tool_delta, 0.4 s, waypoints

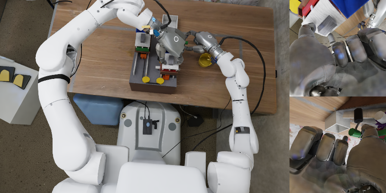R 230 891 480, -49 84 22, -10 19 -98, 41, tips -65 -135 237, -62 -189 238, -29 -143 139, -8 -144 134, 11 -149 126. L 114 731 302, 6 100 -2, 100 -6 -5, 36, tips -66 144 221, -65 190 222, -33 153 124, -12 156 120, 8 161 112. Camera 1037, 0 98 20, 100 0 0

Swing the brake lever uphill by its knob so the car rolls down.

R499500507500500500499l500500500 L499500508499499500502t500500500i500499500r500500500
